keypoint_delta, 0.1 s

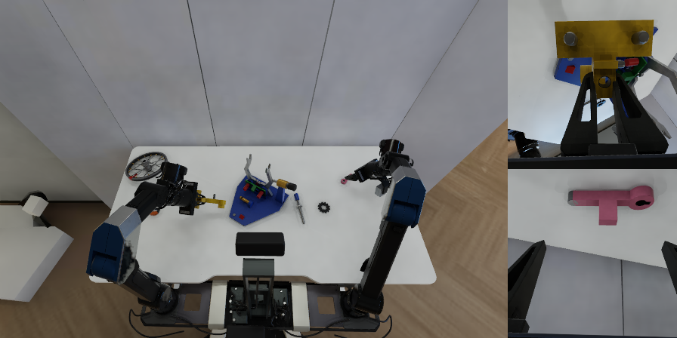R 406 886 595, -28 84 46, -85 0 -53, 96. L -189 822 437, 44 83 35, 11 -44 89, 16. Camera 951, -1 82 57, 100 1 0

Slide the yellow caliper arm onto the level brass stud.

R500500500504500502496500497 L513492494494502499493492531
